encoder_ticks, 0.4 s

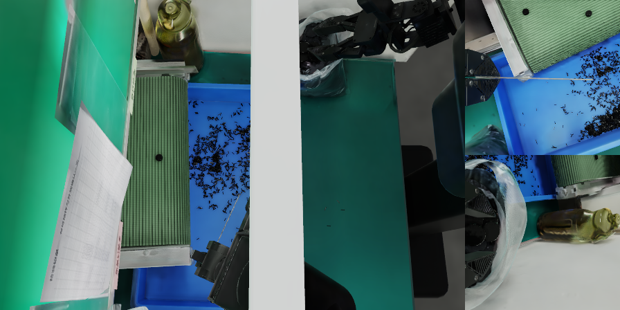R joints 70 -14 -1 -132 -21 4 -20, 164 -305 215, 72 -20 -67, -26 -97 0, 45. L joints -114 53 -134 -137 22 52 -31, 386 192 321, 25 -6 -97, -88 39 -25, 1. Camera 345 203 1122, 0 -25 -97, -100 -2 0
2849,1892,2037,541,1806,2096,1822,45,747,2654,522,485,2293,2636,1692,1

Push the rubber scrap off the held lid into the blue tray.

2900,1883,2021,464,1795,2120,1810,46,747,2654,522,485,2293,2636,1692,0
